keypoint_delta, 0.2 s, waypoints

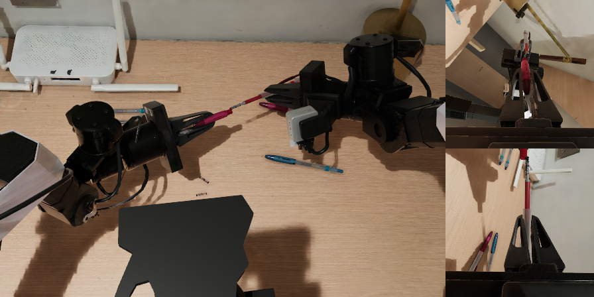R 98 690 439, -81 45 37, -20 -81 55, 8. L -8 689 389, 88 10 47, -27 -70 66, 10. Camera 851, 2 90 44, 100 -3 0

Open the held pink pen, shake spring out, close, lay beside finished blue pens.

R500500500498493504502507496 L497498500503504494498490508
